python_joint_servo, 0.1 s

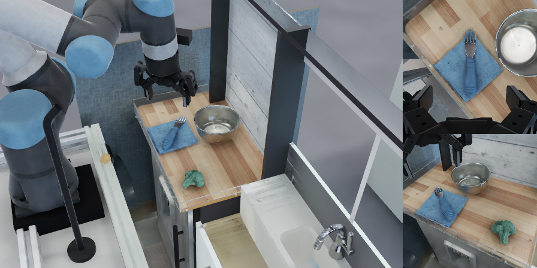R joints -202 -115 143 -121 -80 -74, 321 60 137, 10 14 -99, 79 -61 0, 85. Camera 80 -820 811, 26 71 -65, 94 -35 0
arm.servo_j([-3.524, -2.012, 2.500, -2.104, -1.403, -1.287])
arm.gripper.move(0.085)

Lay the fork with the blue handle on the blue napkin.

finish()
